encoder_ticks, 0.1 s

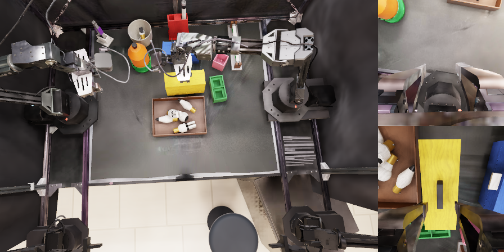R joints -11 21 -13 -1 82 -12, 96 -25 162, 0 0 -100, 100 3 0, 36. L joints 7 -39 32 2 87 -5, 33 281 254, 3 -15 -99, -99 -15 0, 42. Camera -287 -21 1020, 19 -1 -98, -6 -100 0
1920,2288,1901,2035,2982,1907,36,2125,1607,2413,2069,3036,1995,42

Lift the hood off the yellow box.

1920,2293,1921,2034,2957,1907,36,2125,1607,2413,2069,3036,1995,42
